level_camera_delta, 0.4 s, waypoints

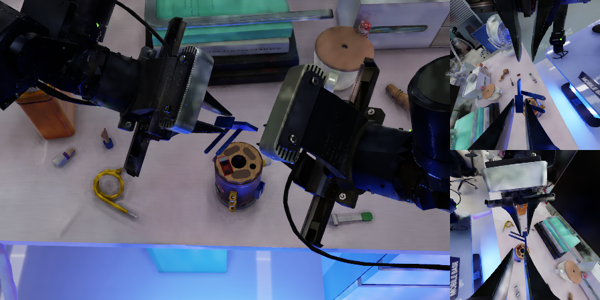R 45 379 218, -74 48 47, 37 -31 88, 17. L -10 413 263, 86 51 -6, -28 36 -89, 13. Camera 682, -1 88 48, 100 1 0

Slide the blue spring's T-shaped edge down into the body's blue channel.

R500500500500500500499 L498491486498505493493
